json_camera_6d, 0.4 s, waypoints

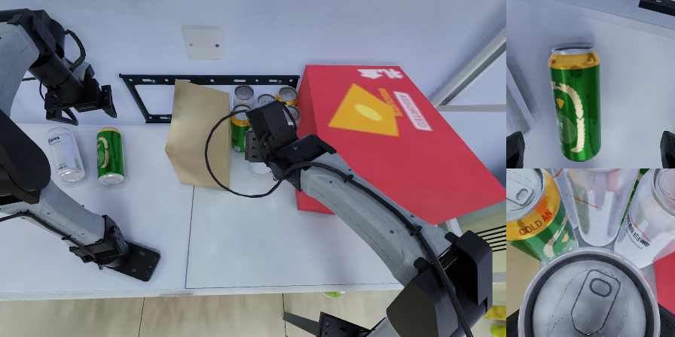R 32 -66 639, -10 -25 96, 99 0 10, 67. L -398 -130 635, -4 38 92, 97 -21 13, 91. Camera 693, 6 -45 -89
{"right": {"position": [0.032, -0.066, 0.639], "rotation": [0.025, -0.969, -0.245, 0.995, 0.000, 0.103], "gripper": 0.067}, "left": {"position": [-0.398, -0.130, 0.635], "rotation": [-0.246, -0.899, 0.363, 0.969, -0.214, 0.126], "gripper": 0.091}}

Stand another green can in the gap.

{"right": {"position": [0.042, -0.078, 0.634], "rotation": [0.033, -0.954, -0.299, 0.998, 0.016, 0.057], "gripper": 0.026}, "left": {"position": [-0.413, -0.111, 0.652], "rotation": [-0.287, -0.846, 0.449, 0.957, -0.234, 0.171], "gripper": 0.092}}
